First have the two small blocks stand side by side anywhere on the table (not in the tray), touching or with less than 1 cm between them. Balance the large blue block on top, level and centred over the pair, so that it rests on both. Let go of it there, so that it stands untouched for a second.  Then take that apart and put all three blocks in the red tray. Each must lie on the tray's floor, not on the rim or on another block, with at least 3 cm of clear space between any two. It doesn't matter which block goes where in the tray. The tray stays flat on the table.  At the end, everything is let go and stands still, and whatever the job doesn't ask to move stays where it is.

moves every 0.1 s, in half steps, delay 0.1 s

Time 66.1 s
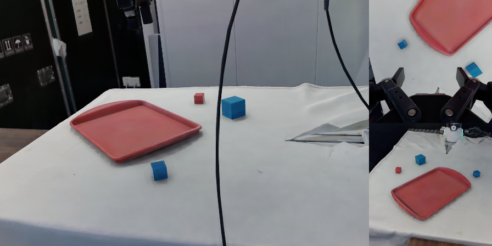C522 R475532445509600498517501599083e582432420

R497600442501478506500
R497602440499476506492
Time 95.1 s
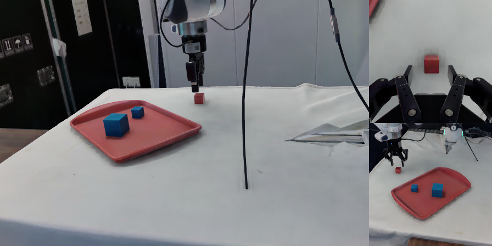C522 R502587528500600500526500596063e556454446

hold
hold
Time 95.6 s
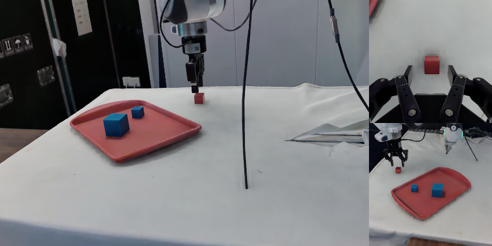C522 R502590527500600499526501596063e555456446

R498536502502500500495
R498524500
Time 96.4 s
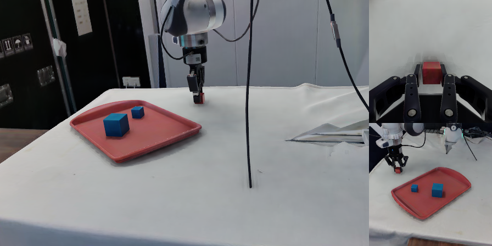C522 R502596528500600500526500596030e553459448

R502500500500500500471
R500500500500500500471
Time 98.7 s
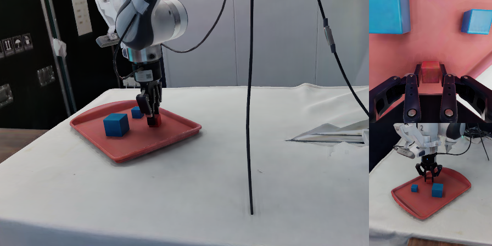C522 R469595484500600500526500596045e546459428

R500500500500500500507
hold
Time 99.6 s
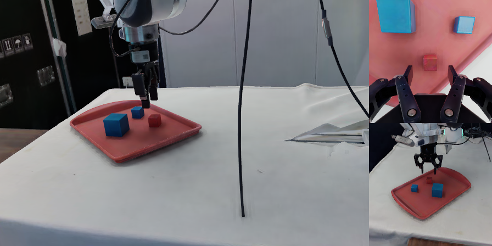C522 R468577485499600500526500597065e553451427

R504454500500500498516
R502468500500500500508
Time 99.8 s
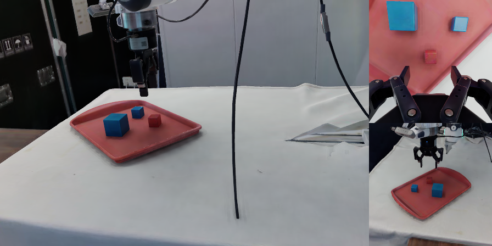C522 R468572485500600500526500597080e556448427

R504484500
R504494501
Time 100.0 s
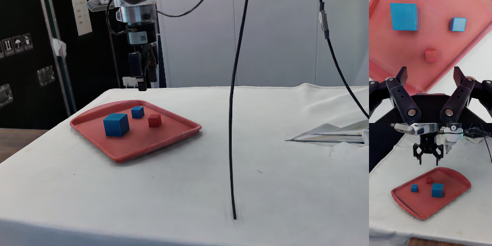C522 R468570485499600499526501597080e557448426

R504502500
hold
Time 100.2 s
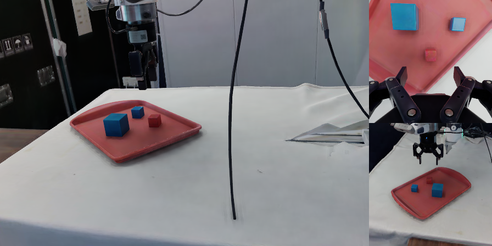C522 R469570485500600499526501597080e557447426

hold
hold
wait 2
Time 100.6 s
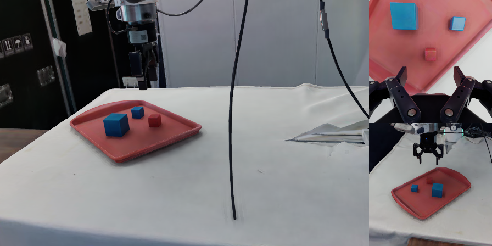C522 R469570485500600500526500597080e557447426

hold
hold
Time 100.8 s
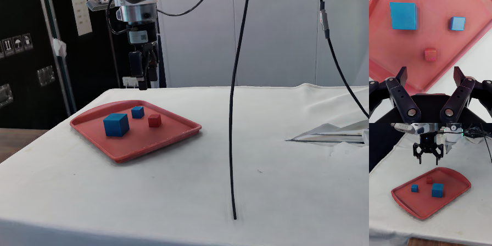C522 R469570485500600500526500597080e557447426

hold
hold
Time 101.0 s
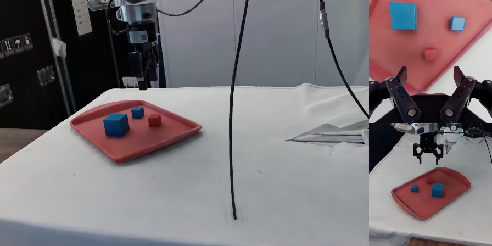C522 R469570485500600500526500597080e557447426

hold
hold
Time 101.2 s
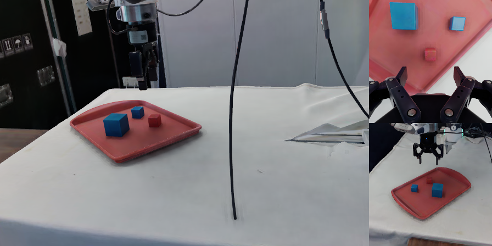C522 R469570485500600500526500597080e557447426

hold
hold
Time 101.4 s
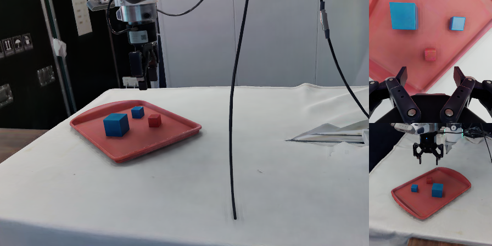C522 R469570485500600500526500597080e557447426

done
